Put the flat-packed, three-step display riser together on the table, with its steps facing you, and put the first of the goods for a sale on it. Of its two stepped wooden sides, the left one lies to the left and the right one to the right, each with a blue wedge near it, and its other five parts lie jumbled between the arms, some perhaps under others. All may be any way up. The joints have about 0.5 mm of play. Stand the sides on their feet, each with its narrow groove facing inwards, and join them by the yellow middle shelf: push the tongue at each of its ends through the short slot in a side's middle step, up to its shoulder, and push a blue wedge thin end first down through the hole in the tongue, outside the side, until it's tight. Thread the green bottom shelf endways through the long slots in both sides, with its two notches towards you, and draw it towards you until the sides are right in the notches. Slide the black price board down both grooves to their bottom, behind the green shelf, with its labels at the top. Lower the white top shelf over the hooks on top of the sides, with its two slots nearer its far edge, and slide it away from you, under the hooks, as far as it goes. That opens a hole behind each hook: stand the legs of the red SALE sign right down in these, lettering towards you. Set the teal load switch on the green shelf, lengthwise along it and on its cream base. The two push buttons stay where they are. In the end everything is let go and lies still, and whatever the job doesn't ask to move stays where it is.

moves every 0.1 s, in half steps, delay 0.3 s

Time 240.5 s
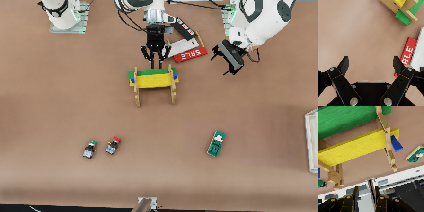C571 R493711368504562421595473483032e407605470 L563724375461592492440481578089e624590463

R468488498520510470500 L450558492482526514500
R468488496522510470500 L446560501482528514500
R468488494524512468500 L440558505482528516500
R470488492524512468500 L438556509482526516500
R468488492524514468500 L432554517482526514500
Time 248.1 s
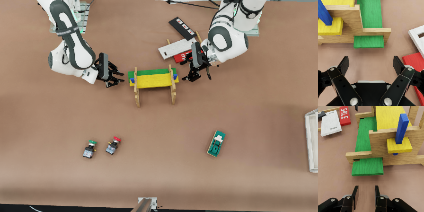C571 R449753378570570515508512401032e389607432 L524753385429571494492500600089e580604446

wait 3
R508500500
R516500500
R522500498
R526500496
R524500494
R524500492
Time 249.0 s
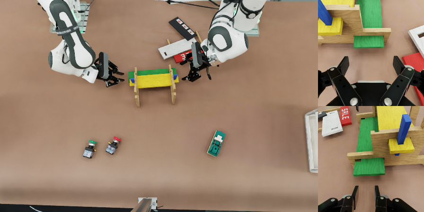C571 R450753379570570515509512401032e389606433 L524753385429571494492500600089e580604446

R526500490
R526500488
R526500488
R522502486
R522502488
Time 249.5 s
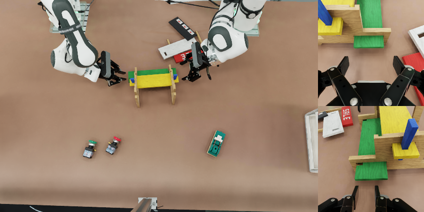C571 R452753380570570515510512401032e390606433 L524753385429571494492500600089e580604446

R520504488
R518504488
R518504488
R518504488
R516504486
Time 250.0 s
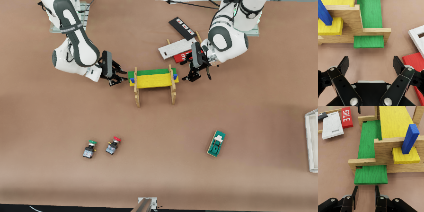C571 R454752380570570515510511401032e390606433 L524753385429571494492500600089e580604446

R514506488
R508510492
R504512496
R500514498
R500512498
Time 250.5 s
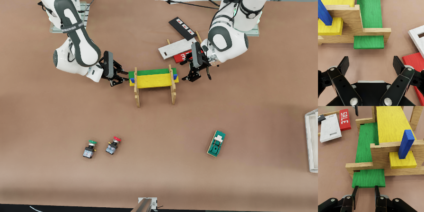C571 R456751379570570514508512401032e391606434 L524753385429571494492500600089e580604446

R500508498
hold
hold
R500496502
R500494502
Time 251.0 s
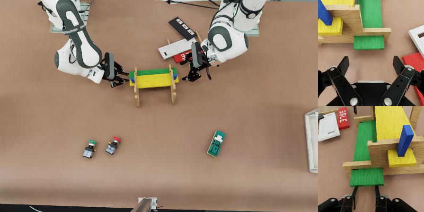C571 R456753379570570515508513401032e392608433 L524753385429571494492500600089e580604446

R500494502
R500494502
R500494502
R500494502
R500494502
R500494502
R500494502
R500494502
R500494502
R500494502
R500496502
R498496502
R498498504
R498500504
R496500504
R496500504
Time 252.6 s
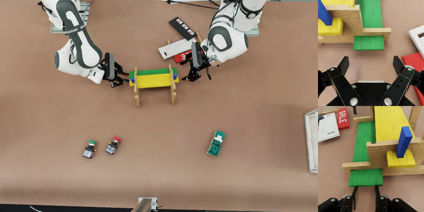C571 R456753378570570515508512401032e392608433 L524753385429571494492500600089e580604446

R496500504500500502540
R496500502500500502540
R496500502500500502540
R498500502500500502540
R498502500500500502527
R498502500500500502514
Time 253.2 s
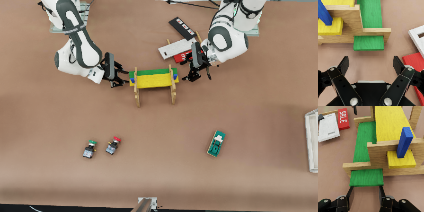C571 R456753379570570515508513401055e392607433 L524753385429571494492500600089e580604446

hold
hold
hold
hold
hold
hold
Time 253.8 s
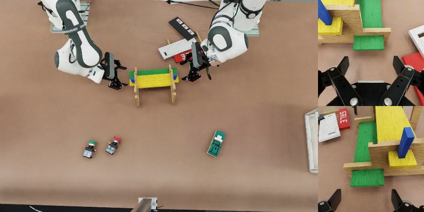C571 R456753379570570515508513401089e391607433 L524753385429571494492500600089e580604446

hold
R504502500486500498500 L484500498
R508504500472498496500 L470502494
R520504504472498496500 L460504492
R528504510480496498500 L454508490
R534502508490498498500 L454512490
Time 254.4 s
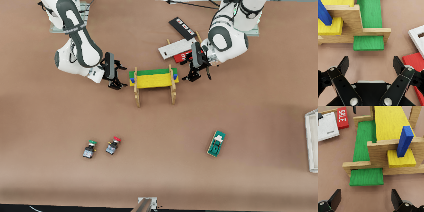C571 R456753378569571513507510401089e392607433 L524753385429571494492500600089e580604446

R536502502492498496500 L458518488
R534502498494500496500 L466522488
R532502494494500496500 L470524488498498494500
R528504494494498496500 L476524494498496494500
R526504498494498496500 L480524500498498494500
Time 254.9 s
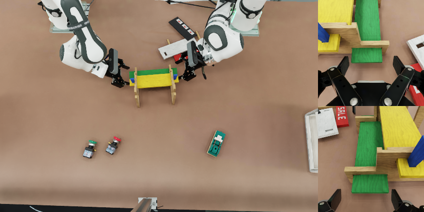C571 R460754381569572508508503400089e394607436 L517751385428569495492499600089e579605447

R522504498494502496500 L484520504500496494500
R520506500494504498500 L488518502498496494500
R518506500494508498500 L488516498498490494500
R518506500494512498500 L488516498498484494500
R518504500494516498500 L486516498498482494500
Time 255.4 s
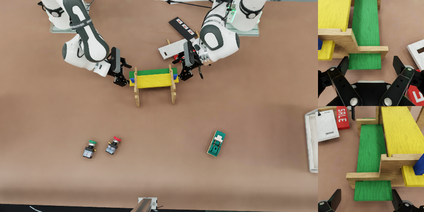C571 R462754382570571507507503400089e394607436 L514752386428569494491499600089e577606447

R514504500494516498500 L486514500498482494500
R512504502494512498500 L490514500498486494500
R508502502494508498500 L492512500498490496500e480508516
R506500500494506498500 L494512500498494496500e482510514
R504500500496504498500 L496512498
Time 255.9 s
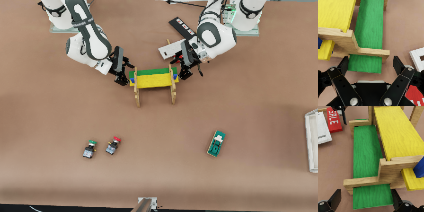C571 R465754382570572500497502400089e396607438 L512753386429569486480499598089e576606449

R504500500496502496496e508500508 L500514498498498496495
R502498500494502496500e508500510 L504514496500496494495
R502498500494502496491 L504514496500496496490
R502498502496502496494 L504512496500494496495
R502498500498504498490 L500508498500494496490
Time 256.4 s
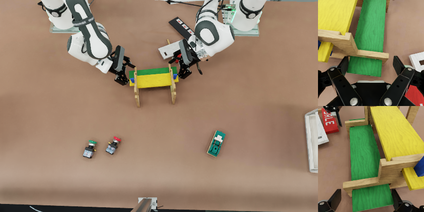C571 R465754382569572496493502400087e396607438 L511753386430569484477499597087e574606451

R498496498498506498495 L500504498498494498495
R498496498500506498489 L498502498498494498489
R496498498500506500494 L498500498498494500494
R498498500500506500484 L500500498498496498484e490502514
R498498498500504500488 L498500500498498500488e490502514
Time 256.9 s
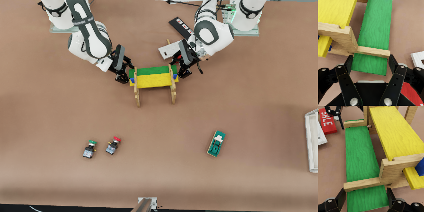C571 R466755382570571493491500400074e397607440 L512754387432571482473499596074e574607452

R498498500500502500488 L498500500500500500488
R498498500500500500488e508500512 L498500500500502500488
Re510500512 L498500500500504500490
R498498500502498500490 L498500500500506500490
L500500498500506500490
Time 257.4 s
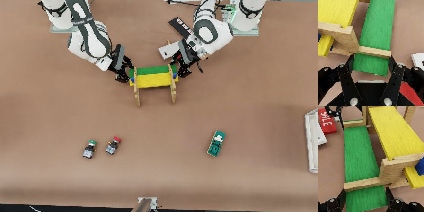C571 R465754383570571492490499401070e397607440 L512754387432571479471500596070e573607453

hold
hold
hold
hold
hold
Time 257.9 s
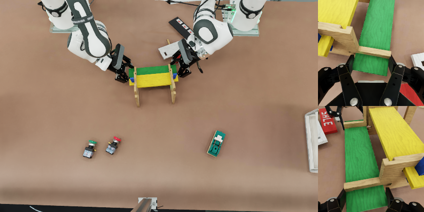C571 R465754383570571492490499401070e398606441 L512754387432571480472500596070e572607454

hold
hold
hold
R504500498
R504500498
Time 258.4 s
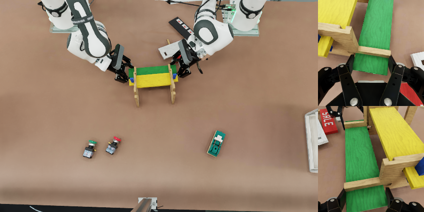C571 R465754383570571493490500400070e398606441 L512754387432571481474500597069e572607453

R504500498500500500520 L500502500500500500520
R504500496500500500520 L500502500500500500520
R504500496500500500520 L500500500500500500520
R502502498498498500509 L500500500500500500512
R498504500
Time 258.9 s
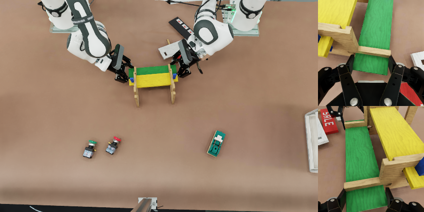C571 R465754383570571494491500400075e398606441 L512754387432571481474500597073e572607453

R496506502 L496498502
R496506502 L496498502
R496506502 L496498502
R496506502 L498498502
R496506502
R496506502
R468472500 L524466508502498500500
R442438501496500502500 L550430512502496498500
R432394487490502506500 L554386505508488494500
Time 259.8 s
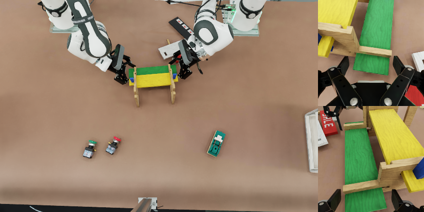C571 R466753382571571494491500400089e398606442 L512754386432571481474501597089e573607453

R436354477484504506500 L546346502514480492500
R458370486488506502500 L526362508512482498500
R466360486486506502500 L516356510514480500500
R462364486484506506500 L518370518516480496500
R470400492488506506500 L516402518516482494500
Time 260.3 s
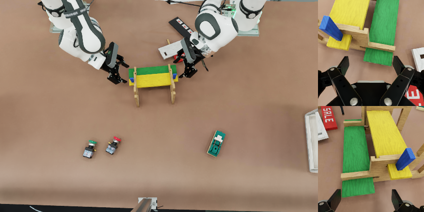C571 R457745378567574491494493400089e391601445 L518744383439577480470501595089e582601454

R476388486488506510460 L512414518516482494460
R484420496494504508460 L508430520514486496460
R482404484492504514460 L512436516516484494460
R488426492494504508460 L510434516514484494460
R492424488494504512460 L508434514516482494460
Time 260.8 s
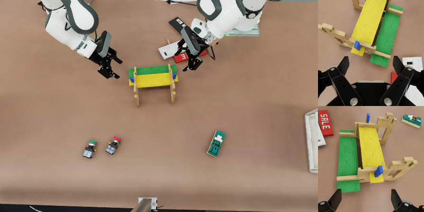C571 R452725373563576483494483402079e376593454 L520724380446581479459497591081e601592458

R498436492496504510460 L512434512516480494460
R500432488496504516471 L514424506518478490461
R502436488496504514488 L518438508518480492477
R516448484502502522494 L514448500524476488492
R526458480508500530500 L506456490528474482500
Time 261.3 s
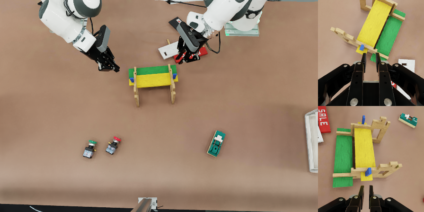C571 R450714369555581481499478402009e369590458 L519713378455587479449495586016e611590459

R544486482518498534500 L492486480532470478500
R558508477524500534500 L480510470532470476500
R568532473524500532500 L472552464530472478500
R570550467522500530500 L468584464528478478500
R560546469516502522500 L470582472522484484500
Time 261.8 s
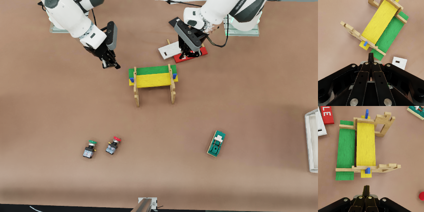C571 R453708368539591487507483402000e368590458 L521703376466593485436489576000e615590461

R554544471512504518500 L472580478518488488500
R546534478510504514500 L474566486516488494500
R540522484508504510500 L478550496514490496500
R534518486506504504500 L484540502512492498500
R528516488 L486534506510494500500
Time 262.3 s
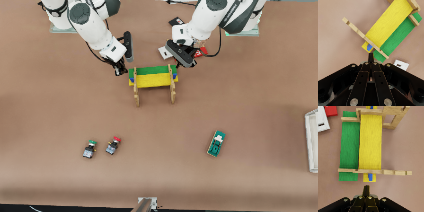C571 R460716366523597499511497401000e380595450 L518714370478597493427489567000e602593454

R524516492 L488530510510496502500
R522510494 L490522510508496502500
R524508492500506496500 L490522508508498502500
R526506492500506496500 L490522508506498504500
R528506490498506496500 L488522506506498504500
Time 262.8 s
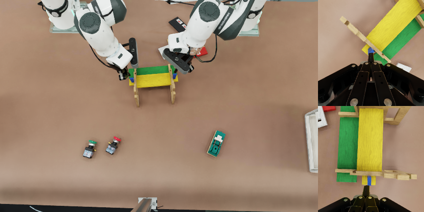C571 R461722366519598503512500401000e385598447 L517720369481598495425489565000e595596451

R528508490498506496500 L488522506506498504500
R528508490498506494500 L490522504
R528506492498506494500 L490520504
R528504492500506494500 L490518504
R528500494500506494500 L488514504
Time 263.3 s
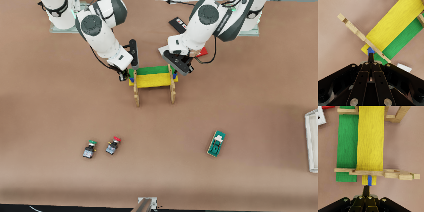C571 R461724366518598503512501401000e386598446 L517723369481598496424488564000e594596450

R528498494500506494500 L488512504
R528496494500506494500 L488510504
R528494494500506494500 L490508504
R528494494500506494500 L490508504
R526496494500506494500 L492508502
